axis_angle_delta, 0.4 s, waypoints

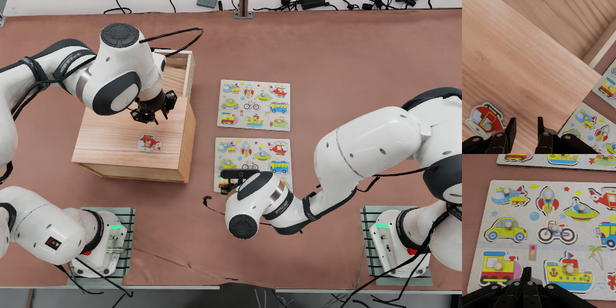R 160 29 55, 49 1 -87, -1 -100 -2, 0. L 321 270 274, 0 5 -100, 54 -84 -4, 30. Camera -52 39 1041, 31 2 -95, 0 -100 -2

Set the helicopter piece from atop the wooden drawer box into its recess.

right position: -0.1 -0.2 -0.6; rotation: -0.99 0.03 0.10 0.8
left position: -6.1 4.7 -1.0; rotation: -0.24 -0.05 0.97 11.5; gripper: 2.9
